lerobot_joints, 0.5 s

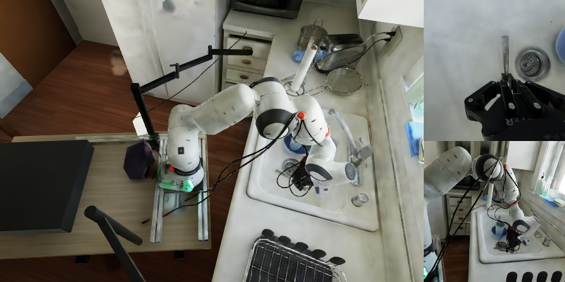R joints 1 47 -9 -104 27 129 15, 539 -22 -121, -28 28 -92, 65 76 3, 12. Camera 87 -469 981, 2 54 -84, 100 -4 0
{"j1.pos": 0.7, "j2.pos": 47.4, "j3.pos": -8.6, "j4.pos": -103.7, "j5.pos": 26.9, "j6.pos": 129.1, "j7.pos": 14.5, "grip.pos": 13}

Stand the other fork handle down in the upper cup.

{"j1.pos": 1.1, "j2.pos": 46.0, "j3.pos": -9.4, "j4.pos": -104.6, "j5.pos": 25.0, "j6.pos": 126.8, "j7.pos": 15.7, "grip.pos": 0}
